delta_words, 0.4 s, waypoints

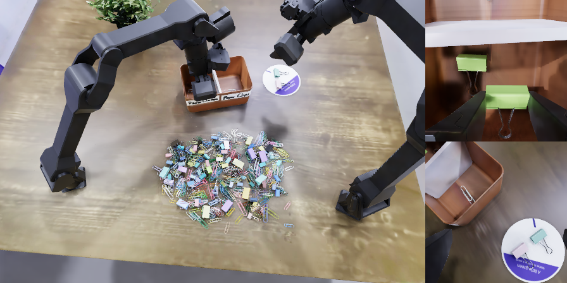R 182 468 462, -42 86 29, 57 0 82, 86. L -36 596 425, 5 100 1, 20 -1 -98, 29. Camera 678, 0 93 37, 100 0 0

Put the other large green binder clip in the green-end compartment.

R right 0 tipaway 0 close 1 L right 2 down 21 near 2 tipnear 4 tipleft 1 close 6
